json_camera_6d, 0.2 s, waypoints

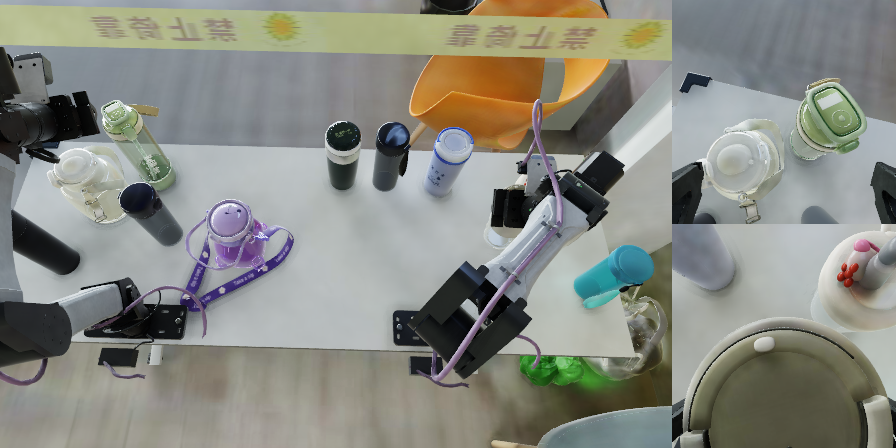R 350 -28 828, 3 -6 100, 100 7 -3, 83. L -469 -185 743, -15 -31 94, 98 -20 9, 90. Camera 926, 0 -42 -91
{"right": {"position": [0.350, -0.028, 0.828], "rotation": [0.068, -0.996, -0.061, 0.997, 0.070, -0.030], "gripper": 0.083}, "left": {"position": [-0.469, -0.185, 0.743], "rotation": [-0.157, -0.929, -0.336, 0.977, -0.197, 0.088], "gripper": 0.090}}

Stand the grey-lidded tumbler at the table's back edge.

{"right": {"position": [0.324, -0.064, 0.826], "rotation": [-0.059, -0.995, -0.079, 0.997, -0.062, 0.037], "gripper": 0.043}, "left": {"position": [-0.469, -0.185, 0.743], "rotation": [-0.157, -0.929, -0.335, 0.977, -0.197, 0.088], "gripper": 0.090}}
